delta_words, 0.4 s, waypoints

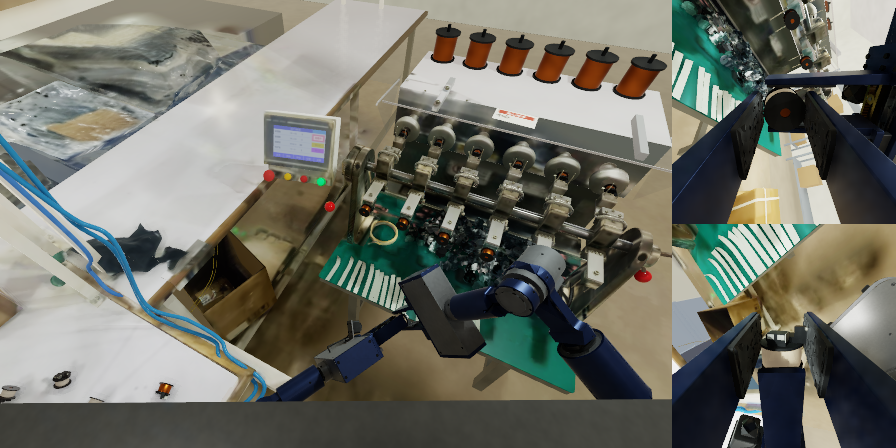R 135 659 294, -31 90 31, 47 43 -77, 30. L 114 656 280, 83 9 56, 31 -90 -31, 30. Base. Camera 849, -1 76 65, 100 2 0

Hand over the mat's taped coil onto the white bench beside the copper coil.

R tipaway 0 open 22 L up 1 tipaway 0 close 13 B500500500
